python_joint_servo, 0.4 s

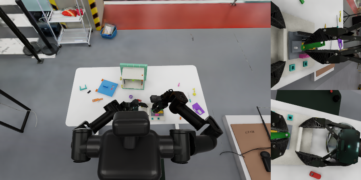R joints -23 -53 40 -117 10 32 76, 356 -162 61, -8 41 -91, 98 19 0, 14. L joints -22 24 -52 -90 7 16 -44, 361 -126 13, 2 -86 -50, -100 -2 0, 70. Camera -122 -30 1256, 49 1 -87, 1 -100 -1
right.servo_j([-0.402, -0.917, 0.690, -2.048, 0.182, 0.565, 1.333])
right.gripper.move(0.014)
left.servo_j([-0.390, 0.412, -0.899, -1.579, 0.118, 0.286, -0.771])
left.gripper.move(0.070)

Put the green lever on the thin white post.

right.servo_j([-0.397, -0.916, 0.693, -2.043, 0.184, 0.561, 1.327])
right.gripper.move(0.000)
left.gripper.move(0.029)
